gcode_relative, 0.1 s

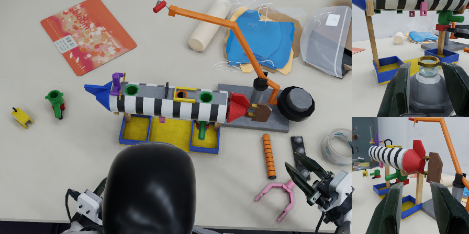R 207 -256 190, 68 70 21, 72 -70 1, 27. L 198 99 93, 83 -54 14, -54 -84 0, 32. Camera -101 -28 893, 50 1 -87, 3 -100 0

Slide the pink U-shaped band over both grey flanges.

T1 G91 G1 X0.0 Y0.0 Z0.0 A0.0 B0.0 C0.0 S27.5
T2 G91 G1 X-0.1 Y0.2 Z-1.7 A0.1 B0.3 C0.0 S33.5
